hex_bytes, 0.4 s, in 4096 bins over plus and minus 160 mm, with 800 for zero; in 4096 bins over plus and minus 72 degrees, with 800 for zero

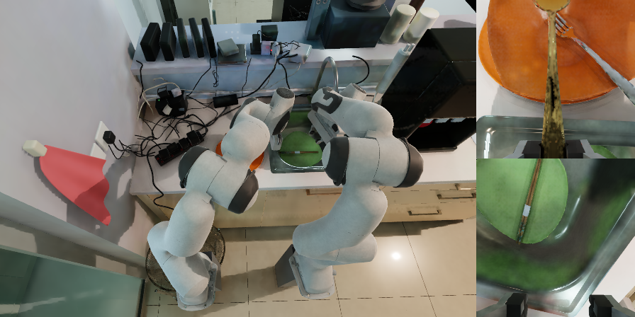R 331 967 666, -40 90 -16, 36 -1 -93, 44. L 126 968 668, -11 99 -1, -8 0 100, 15. Camera 1095, -2 87 50, 100 2 0

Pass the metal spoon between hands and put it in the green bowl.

58379976E7C57F77906E891365971275584BBC9FFF
